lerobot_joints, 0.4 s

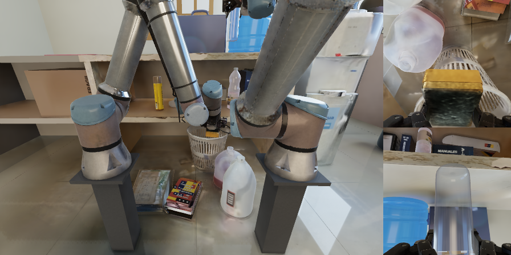R joints 85 -132 128 -157 -80 -3, 403 -163 518, 95 9 -31, -9 100 0, 53. L joints 11 -64 136 -176 -56 -65, 363 -89 -17, 59 -9 -80, 15 99 0, 59. Camera -461 3 333, 92 3 -38, 2 -100 -1
{"right_j1.pos": 84.8, "right_j2.pos": -132.1, "right_j3.pos": 127.9, "right_j4.pos": -157.0, "right_j5.pos": -79.7, "right_j6.pos": -2.6, "right_grip.pos": 61, "left_j1.pos": 10.8, "left_j2.pos": -63.9, "left_j3.pos": 136.4, "left_j4.pos": -176.1, "left_j5.pos": -56.1, "left_j6.pos": -65.4, "left_grip.pos": 68}

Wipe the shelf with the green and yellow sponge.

{"right_j1.pos": 84.8, "right_j2.pos": -132.1, "right_j3.pos": 127.9, "right_j4.pos": -157.0, "right_j5.pos": -79.7, "right_j6.pos": -2.6, "right_grip.pos": 16, "left_j1.pos": 13.5, "left_j2.pos": -63.4, "left_j3.pos": 133.4, "left_j4.pos": -180.6, "left_j5.pos": -59.1, "left_j6.pos": -52.5, "left_grip.pos": 22}
